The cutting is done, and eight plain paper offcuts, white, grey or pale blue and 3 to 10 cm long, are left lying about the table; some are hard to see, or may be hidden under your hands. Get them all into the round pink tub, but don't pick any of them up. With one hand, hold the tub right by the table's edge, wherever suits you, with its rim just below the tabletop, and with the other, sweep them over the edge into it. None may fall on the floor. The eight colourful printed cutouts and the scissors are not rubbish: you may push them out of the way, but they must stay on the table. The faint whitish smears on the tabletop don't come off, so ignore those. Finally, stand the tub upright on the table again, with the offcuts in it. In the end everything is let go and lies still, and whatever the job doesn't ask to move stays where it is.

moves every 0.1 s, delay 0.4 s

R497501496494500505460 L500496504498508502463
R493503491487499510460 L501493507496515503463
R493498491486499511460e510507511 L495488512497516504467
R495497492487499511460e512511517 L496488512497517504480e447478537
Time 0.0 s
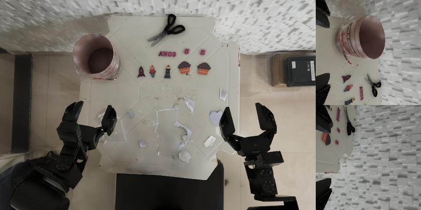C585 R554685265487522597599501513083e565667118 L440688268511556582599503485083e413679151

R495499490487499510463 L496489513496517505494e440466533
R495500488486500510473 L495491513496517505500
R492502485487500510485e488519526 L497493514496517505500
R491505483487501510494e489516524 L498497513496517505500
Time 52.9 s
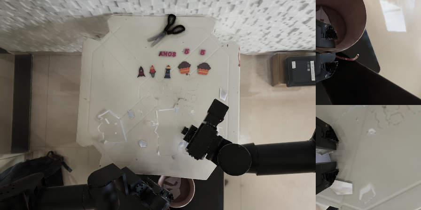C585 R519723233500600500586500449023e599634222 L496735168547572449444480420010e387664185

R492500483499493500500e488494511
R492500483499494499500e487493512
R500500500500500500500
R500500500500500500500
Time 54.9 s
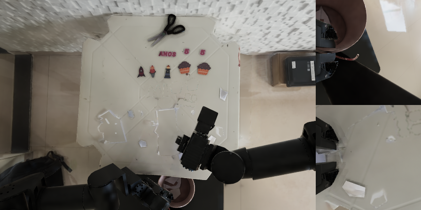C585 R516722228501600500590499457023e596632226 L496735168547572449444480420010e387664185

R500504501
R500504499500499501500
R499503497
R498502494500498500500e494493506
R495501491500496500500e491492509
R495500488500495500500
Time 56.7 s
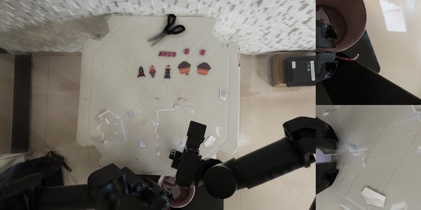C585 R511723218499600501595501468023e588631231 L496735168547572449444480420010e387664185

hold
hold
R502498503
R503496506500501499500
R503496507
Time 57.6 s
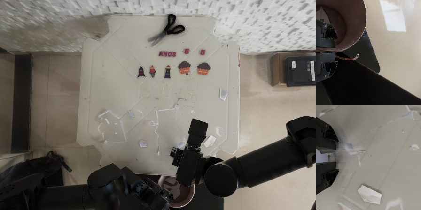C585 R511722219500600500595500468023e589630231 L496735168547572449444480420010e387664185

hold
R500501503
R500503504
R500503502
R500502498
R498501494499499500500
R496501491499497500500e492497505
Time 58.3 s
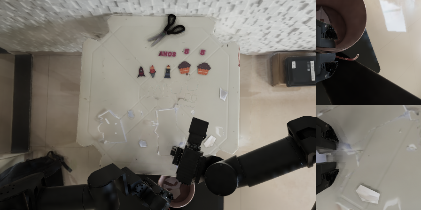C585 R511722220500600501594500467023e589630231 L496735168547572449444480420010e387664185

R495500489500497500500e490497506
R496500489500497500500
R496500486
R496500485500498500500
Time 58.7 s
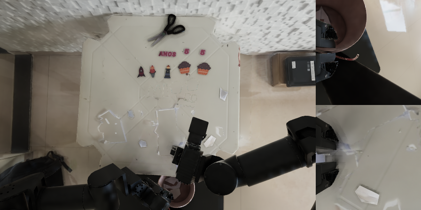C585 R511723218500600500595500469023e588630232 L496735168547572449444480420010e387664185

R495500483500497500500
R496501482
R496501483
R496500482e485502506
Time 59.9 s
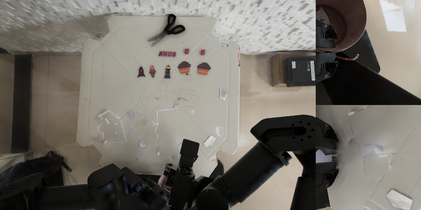C585 R506723202500600501596500472024e574634236 L496735168547572449444480420010e387664185

R496493489492500503500
R498487498
R505486514
R513489526501501500500
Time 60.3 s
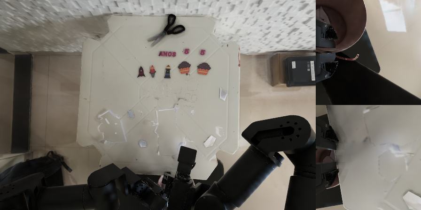C585 R504723195498600492596499473024e573637236 L496735168547572449444480420010e387664185

R516490534
R510493523
R510496525
R515498528501502500500
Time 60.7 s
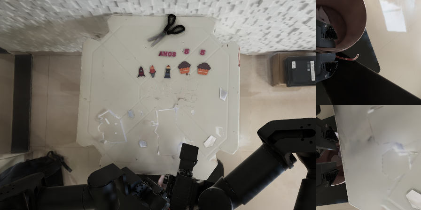C585 R507718198498599490596499473024e581634233 L496735168547572449444480420010e387664185

R518499536503504500500
R511499524
R511499524501502499500
R515499528501502499500e519497486
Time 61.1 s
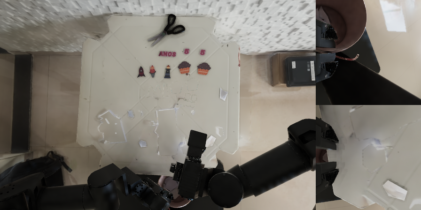C585 R513716210498600491596500471024e593627230 L496735168547572449444480420010e387664185

R518499536503503500500e521497483
R512500523
R512499523
R515499528501502500500
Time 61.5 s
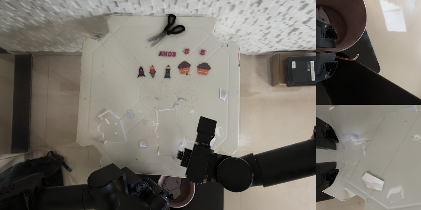C585 R518716219498600493595499469024e599623226 L496735168547572449444480420010e387664185

R518499536502504499500
R512499524e507502493
R512499525502502500500e507504492
R515500527
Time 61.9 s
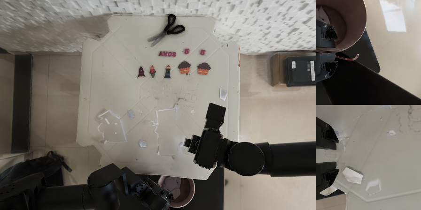C585 R525716230498600494594500467024e605622221 L496735168547572449444480420010e387664185

R518499533502503499500
R513499525502502499500
R512499524501502500500
R516499528501502500500
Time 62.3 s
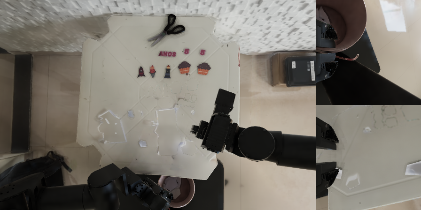C585 R531716240498600495594500465024e608621218 L496735168547572449444480420010e387664185

R518499533502503499500e503504496
R513499524e502506497
R510500519501502500500
R510500518
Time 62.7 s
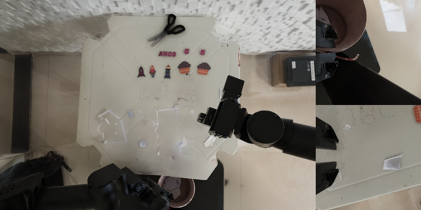C585 R537716251499600497593500462024e609620218 L496735168547572449444480420010e387664185

R509500516
R507499514501501500500
R504499511
R503499509
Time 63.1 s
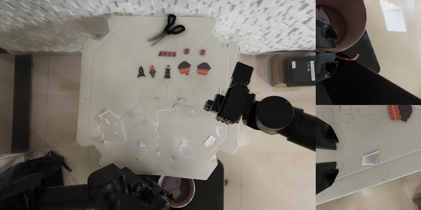C585 R542716259500600499592499460024e609620217 L496735168547572449444480420010e387664185

R502499508501501500500e500505499
R502499508e500506499
R503500506
R504500506
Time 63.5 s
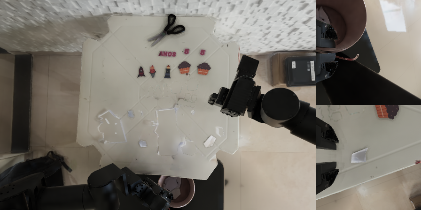C585 R545715264500600500591500459024e609620217 L496735168547572449444480420010e387664185

R503500504
R500500502
hold
hold
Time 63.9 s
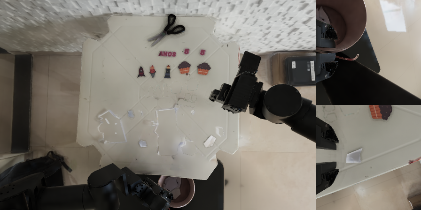C585 R546715266500600500591500458024e609621217 L496735168547572449444480420010e387664185

hold
hold
hold
hold
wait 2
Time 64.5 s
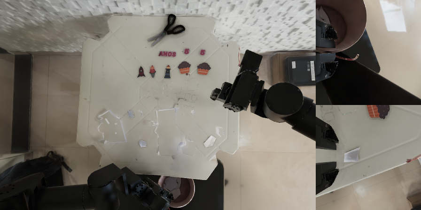C585 R546715267500600500591500458024e609621217 L496735168547572449444480420010e387664185

R506502514500500500488
R512505527500500500488
R512504523500501500491
R512504523
R513505529
R512503523e492509505
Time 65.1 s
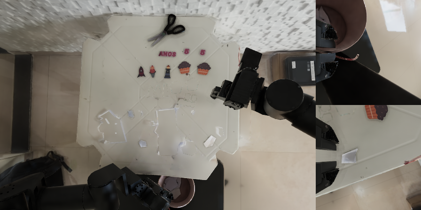C585 R549716273500600500591500459015e606621220 L496735168547572449444480420010e387664185

R507508510e497513500
R500515500
R499514497
R500509497
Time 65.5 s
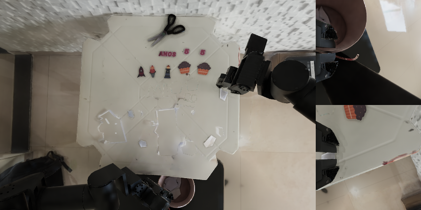C585 R553718282500600500591500459013e603623222 L496735168547572449444480420010e387664185

R501506497
R500504496
R498502493
R498502490
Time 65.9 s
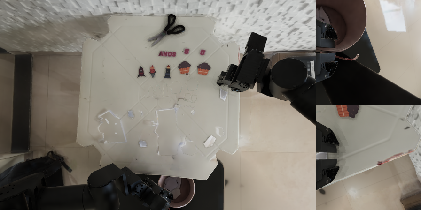C585 R552722281500600500591500458013e603626222 L496735168547572449444480420010e387664185

R499502488500502499500e507507492
R498502487500504499500e508508490
R494501485500506500500
R494500484500507500500
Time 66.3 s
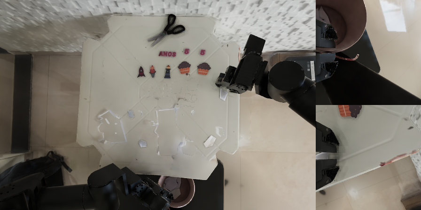C585 R551722279500600500591500458013e604627221 L496735168547572449444480420010e387664185

R493501483499506500500
R493501482499504500500
R493501483500503500500
R494501484500503500500
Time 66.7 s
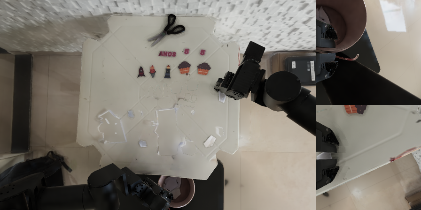C585 R549723274500600500587500450013e606628218 L496735168547572449444480420010e387664185

R493501484500503500500
R493500484500503500500
R492500483
R492501484499502500500
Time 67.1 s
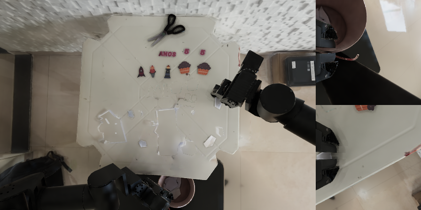C585 R546723268500600500584500446013e608629216 L496735168547572449444480420010e387664185

R492501484
R492501484
R492501484500501500500
R493501484
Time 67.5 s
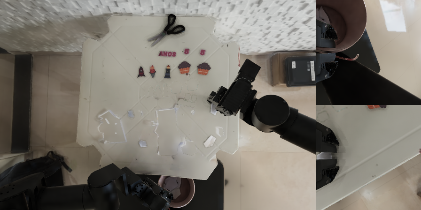C585 R542722262500600500582500443013e608630215 L496735168547572449444480420010e387664185

R493502483
R492502484499501499500
R491501483
R490501484
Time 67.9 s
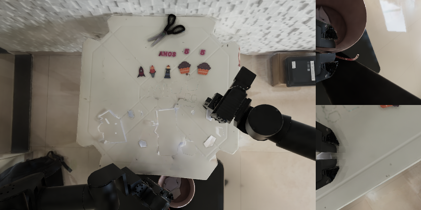C585 R538722257499600501581501442013e608631214 L496735168547572449444480420010e387664185

R491501484
R491501483
R490501483
R490501483e496498505
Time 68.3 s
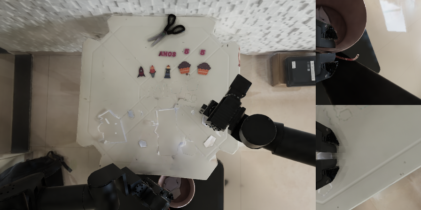C585 R535722252500600500581500441013e608633214 L496735168547572449444480420010e387664185

R490501484e496496506
R491500486
R491500485500498500500
R491501484
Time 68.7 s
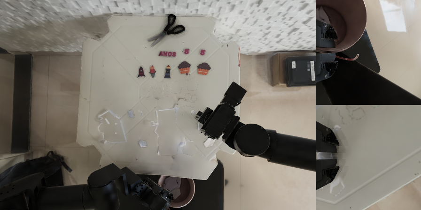C585 R531723246500600500580500441013e607634215 L496735168547572449444480420010e387664185

R491501483
R491501484500498500500e493497508
R490501484e492495510
R492500485500497499500
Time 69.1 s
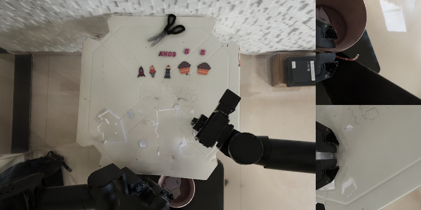C585 R526722240500600500581500442013e604634218 L496735168547572449444480420010e387664185

R491500484499497500500
R491500485499498500500
R492501484500497500500
R492501483500497500500e490497510
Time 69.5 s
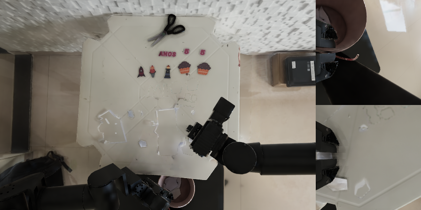C585 R522722234500600500583500444013e602634220 L496735168547572449444480420010e387664185

R492501482499497499500e488495511
R492500486500496499500
R492500485500496500500
R493500484500496500500
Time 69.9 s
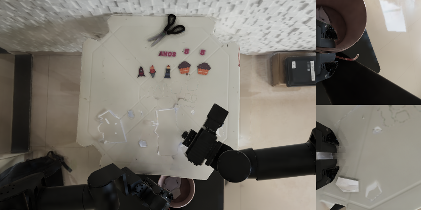C585 R519723229499600500584500446013e599635222 L496735168547572449444480420010e387664185

R493501483499495500500e488497510
R493501483499495500500e486495511
R493500486500495499500
R493500484500494499500
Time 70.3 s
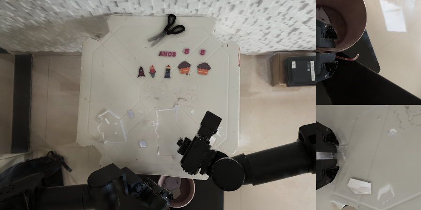C585 R514722223500600500588501452013e594635226 L496735168547572449444480420010e387664185

R494500484500494500500
R494501484500494500500
R494501484500493500500e484494510
R495500483499493500500e483493511
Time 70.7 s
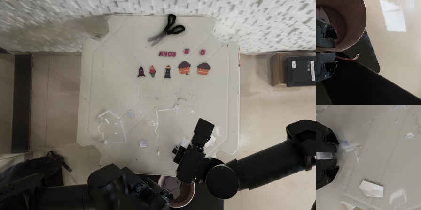C585 R511722218500600500591500458013e589634230 L496735168547572449444480420010e387664185

R496500484500493499500
R496500484500493499500
R496500483500494499500
R497500484500496500500
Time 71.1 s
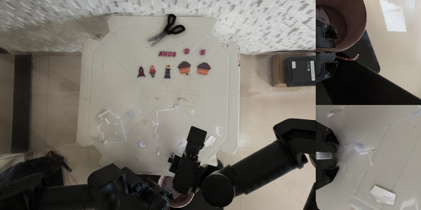C585 R508722212499600500594501466013e584634232 L496735168547572449444480420010e387664185

R497501482
R498501481499501500500e481505504
R498500481e478505505
R497500482
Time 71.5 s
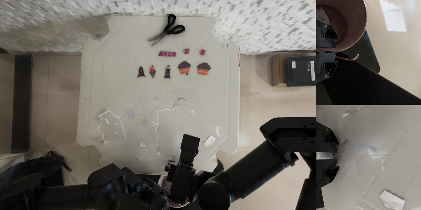C585 R506722205500600501597501474013e576634235 L496735168547572449444480420010e387664185

R497500483496500500500
R498501483492500501500
R497500489492501502500
R498500493495501502500
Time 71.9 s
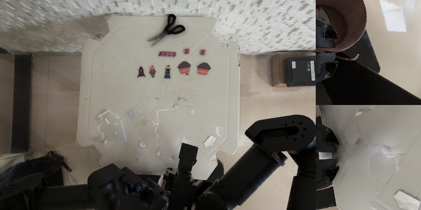C585 R504722199499600501596501473013e573636236 L496735168547572449444480420010e387664185

R499493498
R500487501
R500490502
R500497502
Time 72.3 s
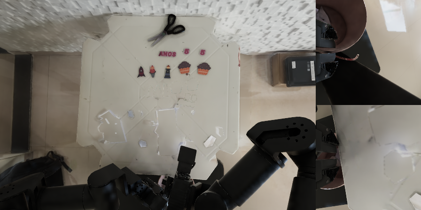C585 R503722194497600491596500473013e574638235 L496735168547572449444480420010e387664185

hold
hold
R510496512
R519493523500502499500
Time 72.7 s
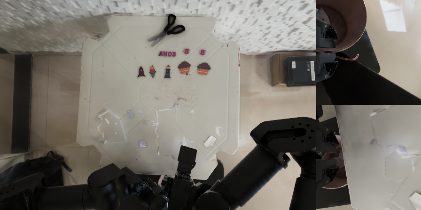C585 R503719194497599490596500473013e578636234 L496735168547572449444480420010e387664185

R520491528
R516493523501509500500
R514496521502516499500
R514498518502519499500
R515499518502519499500
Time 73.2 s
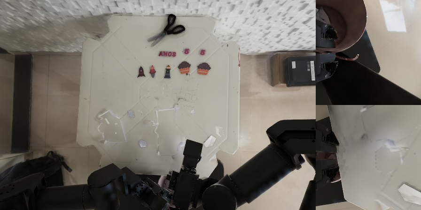C585 R509717200498599490596499472013e584633232 L496735168547572449444480420010e387664185

R515499518501519499500
R514498519501519499500
R514498519502519499500
R515499519502518498500
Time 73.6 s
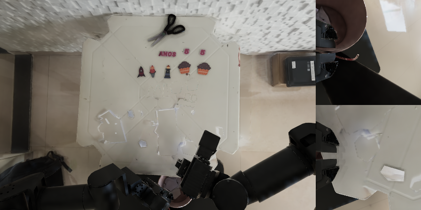C585 R515716209497600494586499448013e593631228 L496735168547572449444480420010e387664185

R514499517501517498500
R512499515501515499500
R510500512501512500500
R506500506501506500500
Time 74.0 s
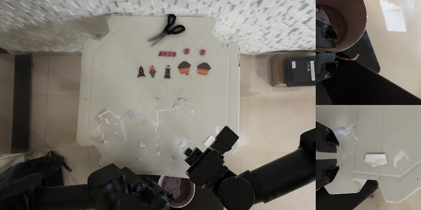C585 R521715217498600497568499427013e597633224 L496735168547572449444480420010e387664185

R504500505501505499500
R505500506500506499500
R504500506500506500500e503506495
R505500506501506500500
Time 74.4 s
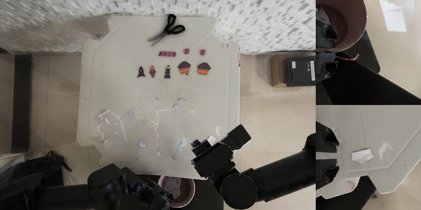C585 R526715223499600499555500416013e600634222 L496735168547572449444480420010e387664185

R505501505500506499500
R505500506500506499500
R504500504500504500500
R502500501
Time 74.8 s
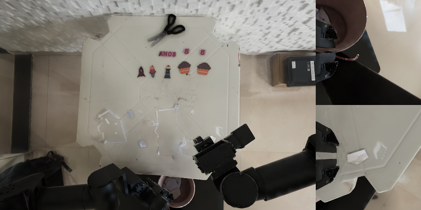C585 R527715225500600500548500412013e600635221 L496735168547572449444480420010e387664185

hold
hold
hold
hold
